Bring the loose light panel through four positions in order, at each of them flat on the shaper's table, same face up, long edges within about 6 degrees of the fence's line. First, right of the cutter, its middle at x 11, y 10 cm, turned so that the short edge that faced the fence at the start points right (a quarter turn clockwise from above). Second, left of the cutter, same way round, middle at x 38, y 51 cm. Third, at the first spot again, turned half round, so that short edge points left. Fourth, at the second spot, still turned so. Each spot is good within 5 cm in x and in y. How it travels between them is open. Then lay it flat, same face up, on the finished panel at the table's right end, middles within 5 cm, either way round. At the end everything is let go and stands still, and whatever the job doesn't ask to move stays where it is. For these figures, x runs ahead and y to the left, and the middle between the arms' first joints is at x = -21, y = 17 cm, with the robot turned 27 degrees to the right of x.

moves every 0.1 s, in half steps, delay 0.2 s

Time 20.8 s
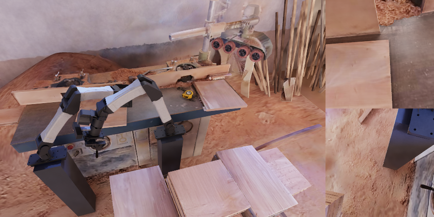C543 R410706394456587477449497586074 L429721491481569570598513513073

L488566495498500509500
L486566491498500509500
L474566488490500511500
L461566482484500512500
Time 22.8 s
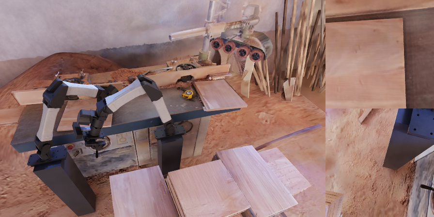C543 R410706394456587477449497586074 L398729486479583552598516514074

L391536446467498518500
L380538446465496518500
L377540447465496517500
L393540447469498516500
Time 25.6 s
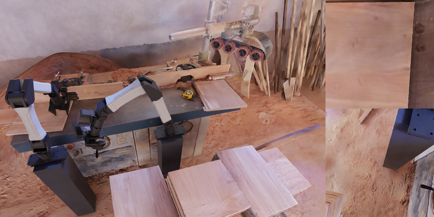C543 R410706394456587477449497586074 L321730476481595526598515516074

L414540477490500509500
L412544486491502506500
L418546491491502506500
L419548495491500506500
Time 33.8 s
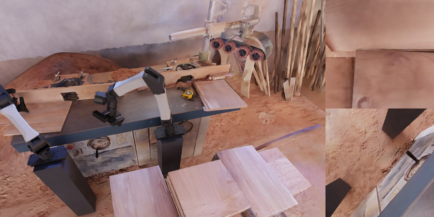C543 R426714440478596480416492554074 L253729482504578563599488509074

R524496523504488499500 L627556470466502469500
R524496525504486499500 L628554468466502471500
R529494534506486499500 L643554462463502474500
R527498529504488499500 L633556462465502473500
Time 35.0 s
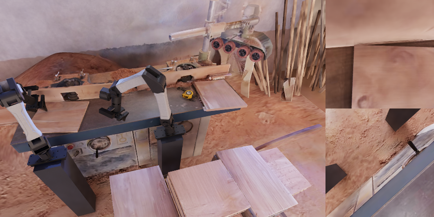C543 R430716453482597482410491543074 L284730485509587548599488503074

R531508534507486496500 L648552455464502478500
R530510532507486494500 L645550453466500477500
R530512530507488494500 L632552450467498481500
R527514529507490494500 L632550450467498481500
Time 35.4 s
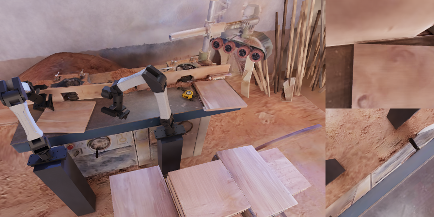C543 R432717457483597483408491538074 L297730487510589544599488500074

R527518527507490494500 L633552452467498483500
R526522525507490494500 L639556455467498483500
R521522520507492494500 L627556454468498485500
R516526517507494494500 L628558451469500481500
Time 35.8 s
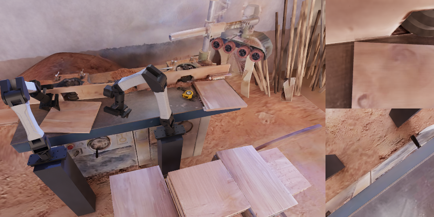C543 R434718461484597483407491535074 L308730487511590541599489499074

R512532516507494496500 L610552445470496485500
R512536518507496496500 L614554444468494485500
R510536518508496498500 L631546445470498485500
R505530519506498501500 L633550446470498485500
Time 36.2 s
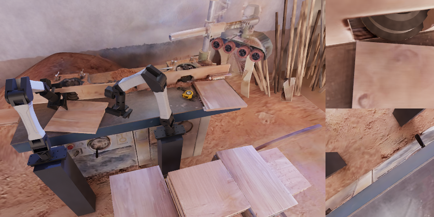C543 R435720461487598483406493532074 L320730489511591540599489497074

R500526518506498501500 L615546446473496488500
R500524516506498501500 L631544446473496488500
R502522516506498501500 L651544452475498489500
R503520514506498501500 L641546452476500485500
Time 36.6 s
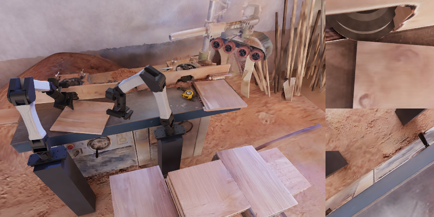C543 R436724462488598483405494531074 L331730489512592538599489496074

R505520513506500501500 L617544458480496486500
R505520513506500501500 L594544463481492490500
R505518513506500501500 L576544472484492493500
R505516513506500501500 L574546474486494493500
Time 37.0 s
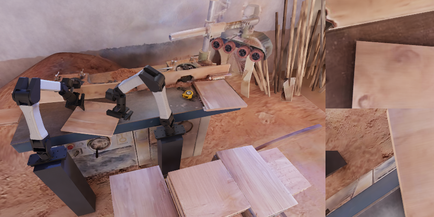C543 R435725462487598483405493531074 L351730488515592535599487491074

R505516513506500499500 L567548480486494495500
R505516513 L559548482486494495500
R507514513 L547548483486494495500
R506514515506500501500 L545550481486496495500
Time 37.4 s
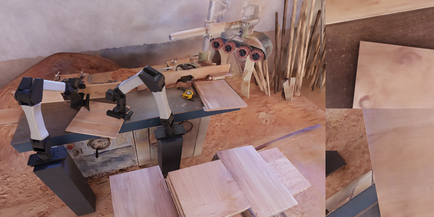C543 R435726462487598483405493531074 L360730488515592536599487492074

R504512516506500501500 L543550482486496495500
R504514516506500501500 L542546480486498495500
R505514513506500501500 L542546480485498495500
R505514513506500501500 L542546480485500495500
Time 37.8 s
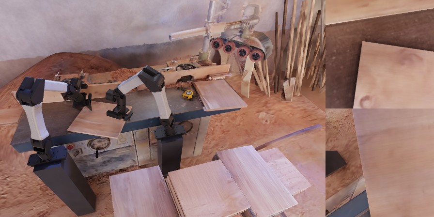C543 R435727462487598483405493531074 L363730488515592537599487493074

R505514513506500499500 L540546478485500495500
R505516513 L536546477485500495500
R505518513 L536546477485500495500
R506520515 L536544477484500493500
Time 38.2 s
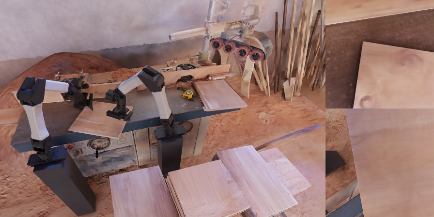C543 R435727463487598483405493531073 L365730488514592537599487493074

R504520516 L536544477484500493500
R504520516 L536544477484500493500
R504520516 L536544477484500493500
R504520516 L536544477484500493500
R504520516 L535544475484500493500
R500500500500500500500 L500500500500500500500
hold
hold
hold
L504502499
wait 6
R501506504501514498500 L500508492495516505500
R501510506501526496500 L498516484492532510500
R488508509502524501500 L505518478491530506500
R475504514504518507500 L512524471488524501500
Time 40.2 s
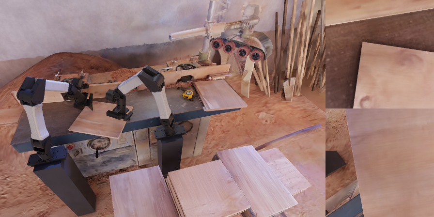C543 R435727462487598483406493533073 L365729489514592537599488491074

R456496504506516515500 L527526477490526494500
R437486494506518525500 L544524487493530489500
R419476480506520535500 L564518499498538484500
R408470468505522540500 L581514512501544479500
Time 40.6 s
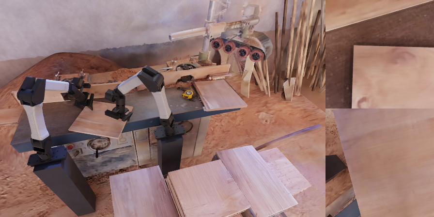C543 R433727462485597484409492540073 L365729489516592537598491480074

R413466453504528542500 L586514517505548476500
R407460446505532548500 L592516515505552476500
R402460435505536554500 L598518508504558474500
R401458427504540559500 L604520504504562474500
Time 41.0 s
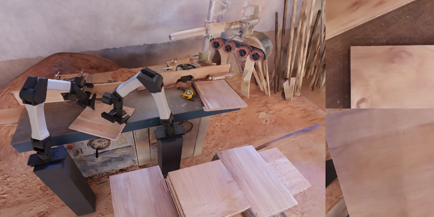C543 R430727457482598489413490549074 L369729492521591536594492466074

R389468430499544556500 L607522499504564472500
R380476436495550550500 L607526493501566471500
R375480447491552549500 L606534489497568472500
R372480462490554545500 L603534482494568473500
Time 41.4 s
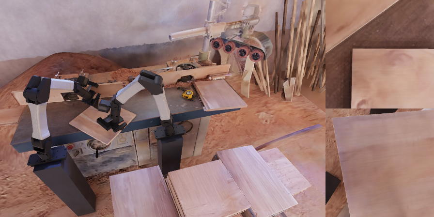C543 R426728444474596495422482560074 L377729496533588535583491445074

R369480469488554546500 L602540472490568474500
R366482472488554546500 L602546455483568473500
R370482479488552544500 L617554448479578470500
R363480485486560546500 L607548438477572473500
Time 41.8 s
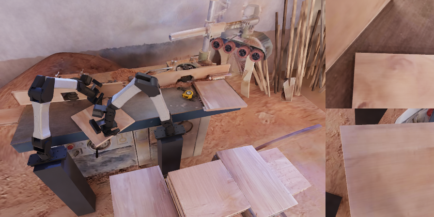C543 R417728436466594499437478575074 L385729502545583532568492427074

R353478487487568548500 L625558429474586469500
R391480499490548544500 L616560427470576468500
R411486513494546534500 L590558413469562474500
R419490515495542530500 L587570399464562478500
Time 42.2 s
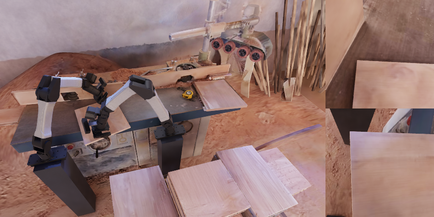C543 R405728433457590503455476586074 L395728507556579526550492414074

R417492522497542530500 L589570405463564476500
R429490529500542525500 L572566403463554482500
R431496537501544522500 L557564402460550487500
R436496544503544520500 L549564404459546491500
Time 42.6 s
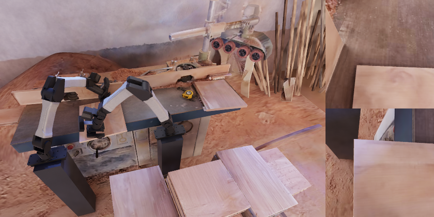C543 R397728432451587508472476593074 L404728508566573515530492405074

R455498545505542511500 L539568404460538495500
R460502557506548507500 L529566407460532497500
R463460533500536508500 L513526433471520499500
R491412506495518505500 L495482460480510503500
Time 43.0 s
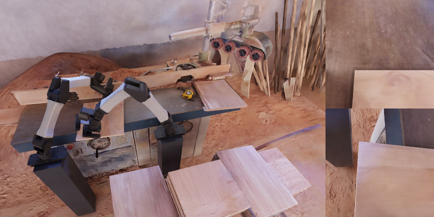C543 R391728433448585512483476596074 L412728506572570502512491401074

R514380499494502501500 L478438476484500504500
R516352500497494503500 L471402492491492504500
R534368515498478500500 L455420484489476507500
R554400528501464496500 L444442470486462511500
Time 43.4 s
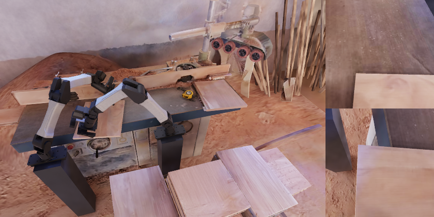C543 R388723433450585514491478597074 L414723505572569497506489401074

R573444540503452487500 L431472459481450515500
R584480544506446480500 L427502468481442517500
R592502540507442476500 L425520479482438519500
R591502536507438476500 L425528485482436519500
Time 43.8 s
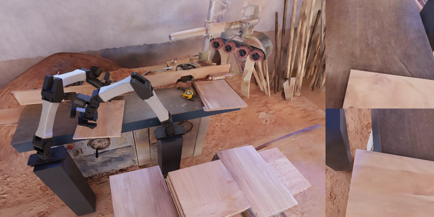C543 R392709438448585509479477595074 L409712498570571502519484403074

R588490533506436480500 L425520487486436518500
R582482534505436485500 L427514486488436517500
R582478532505436486500 L428510484488436517500
R582482532505436486500 L428512482488436517500
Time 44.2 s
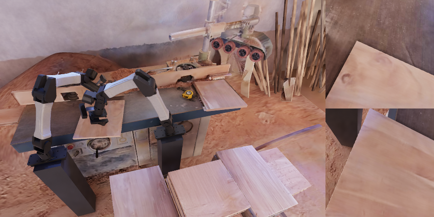C543 R404712446459591501453478585074 L400715492561578512544478413074

R583488532505436485500 L425516479486434518500
R583492532504438483500 L424520475484434518500
R583494532504438483500 L424520473484434518500
R583494532505438485500 L423518471484434518500
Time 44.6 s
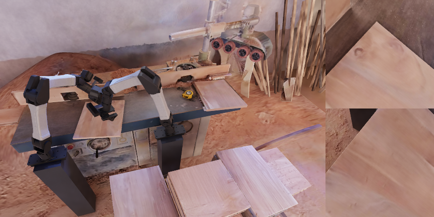C543 R415712453468595494430481569074 L392715487551583521567477429074

R583492532505436485500 L422520467484434518500
R583490532505436485500 L422518465484436518500
R579488531505438485500 L421522463482436519500
R576488525503442487500 L423524461482438519500
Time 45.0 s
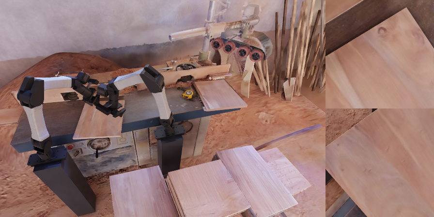C543 R426713461480597490413487548074 L384716482538588527585479452074

R556488511502456491500 L436526466483450516500
R539488499499470496500 L437528461481454517500
R522490491498482499500 L441530460481456515500
R516494488498488500500 L440530457481458515500
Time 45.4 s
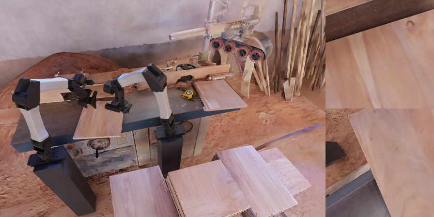C543 R435713467489599488404493527074 L378716479526591531595482474074

R516496488499492502500 L445528459483466514500
R514500489 L449524465484470512500
R512500489 L453520468486472511500
R504498491 L453520466486472511500
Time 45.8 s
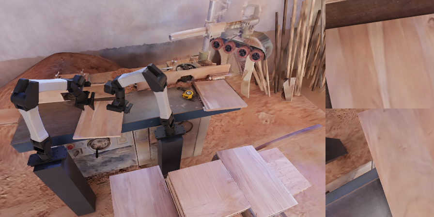C543 R436714467491599488403494522074 L374718477518593531598484488074

R500496492499498506500 L454520463484474512500
R498498492499498506500 L454522463484474512500
R497500495500498508500 L454524463484476512500
R499500494500498508500 L457524467486480510500
